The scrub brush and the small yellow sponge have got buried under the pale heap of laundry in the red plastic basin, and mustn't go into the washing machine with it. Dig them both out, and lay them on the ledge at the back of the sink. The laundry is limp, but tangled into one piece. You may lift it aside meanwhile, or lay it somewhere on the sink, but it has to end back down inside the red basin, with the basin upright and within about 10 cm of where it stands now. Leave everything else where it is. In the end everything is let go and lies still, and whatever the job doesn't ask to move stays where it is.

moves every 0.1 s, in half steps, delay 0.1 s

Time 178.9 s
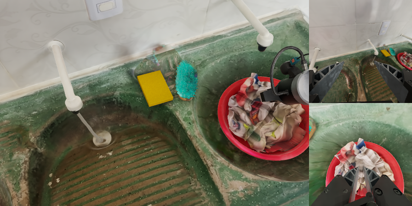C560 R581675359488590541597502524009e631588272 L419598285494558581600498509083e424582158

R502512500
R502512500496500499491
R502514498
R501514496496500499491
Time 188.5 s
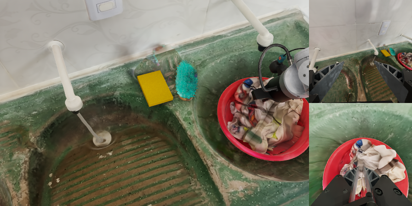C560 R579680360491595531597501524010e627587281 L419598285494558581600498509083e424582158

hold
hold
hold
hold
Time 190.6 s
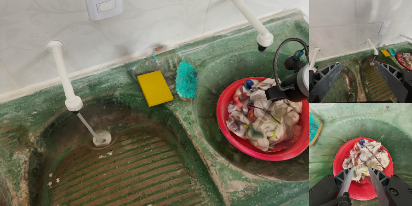C560 R582662350490594533597501525034e633589267 L419598285494558581600498509083e424582158

R511446482507502503500
R505470491
R504488499
hold
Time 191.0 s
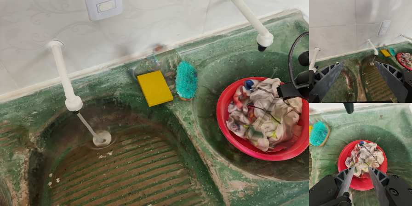C560 R583656348490593535597502524034e635590261 L419598285494558581600498509083e424582158

hold
hold
hold
hold
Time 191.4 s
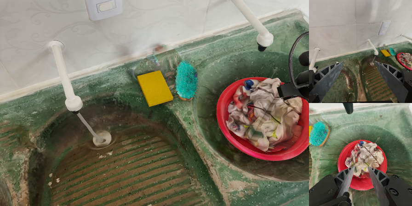C560 R583655348490593535597502524034e635590261 L419598285494558581600498509083e424582158

hold
hold
hold
hold
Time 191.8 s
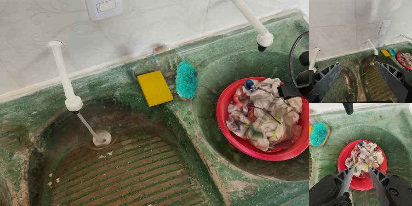C560 R583655348490593535597502524034e635590261 L419598285494558581600498509083e424582158

hold
hold
hold
hold
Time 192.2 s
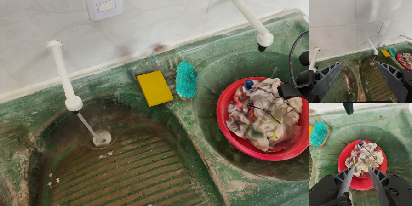C560 R583655348489593535597502524034e635590261 L419598285494558581600498509083e424582158

done
